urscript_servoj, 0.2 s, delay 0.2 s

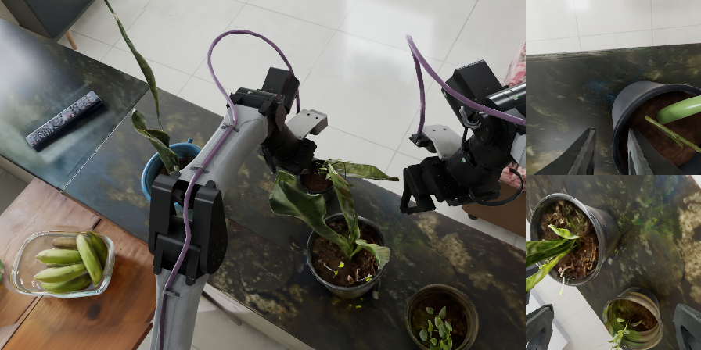R joints 23 110 105 -78 -24 4, 327 -95 215, -5 42 -91, 34 -85 -41, 80. L joints -17 143 125 -62 13 15, 490 123 58, 10 -26 -96, -55 -82 16, 21. Camera -37 6 947, 49 19 -85, 8 -98 -17
servoj([0.4089, 1.9118, 1.8288, -1.3631, -0.4131, 0.0693]) # right
rq_move(28) # right
servoj([-0.2927, 2.4973, 2.1836, -1.0860, 0.2221, 0.2535]) # left
rq_move(195) # left

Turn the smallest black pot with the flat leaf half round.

rq_move(27) # right
servoj([-0.2849, 2.4820, 2.2519, -1.1752, 0.2134, 0.2547]) # left
rq_move(190) # left
